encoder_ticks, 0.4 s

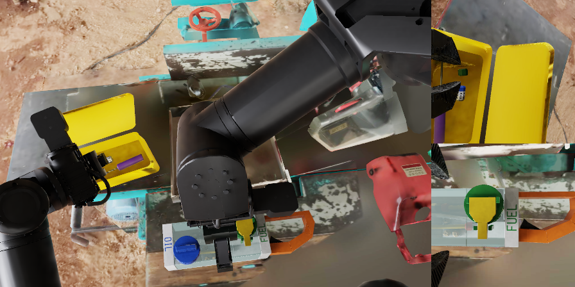R joints 65 -165 -58 -109 47 -57 27, 304 -51 70, -2 -5 -100, -93 36 0, 95. L joints -40 11 -15 -84 77 75 65, 603 142 55, 55 0 -84, 1 -100 1, 26. Camera 173 34 757, 42 -23 -88, -48 -88 0
2791,169,1387,813,2577,1395,2353,95,1592,2176,1883,1088,2925,2896,2790,26

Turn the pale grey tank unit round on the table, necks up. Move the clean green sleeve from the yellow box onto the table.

2873,169,1383,839,2619,1400,2382,95,1588,2199,1809,1128,2886,2803,2737,26
